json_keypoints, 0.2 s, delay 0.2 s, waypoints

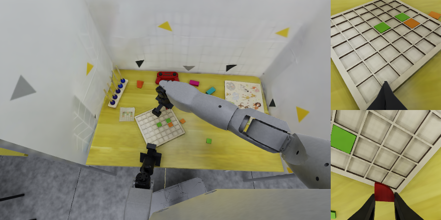R 589 -102 53, 8 -9 -99, 81 59 1, 24. L 389 36 23, 74 -43 -51, -50 -86 -1, 0. Base. Head -17 64. Camera 178 37 886, 42 -13 -90, -31 -95 -1
{"right": {"points": [578.8, -91.0, 172.2, 571.0, -114.6, 52.8, 606.4, -88.7, 53.4]}, "left": {"points": [299.9, 87.8, 84.0, 384.2, 27.7, 22.5, 394.3, 45.0, 22.6]}, "base": [0.0, 0.0, 0.000], "head": [-0.305, 1.125]}

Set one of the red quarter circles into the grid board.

{"right": {"points": [573.7, -70.5, 173.9, 567.8, -96.1, 55.0, 603.7, -74.7, 56.0]}, "left": {"points": [297.7, 88.6, 83.4, 381.5, 29.2, 20.6, 391.5, 46.5, 20.8]}}
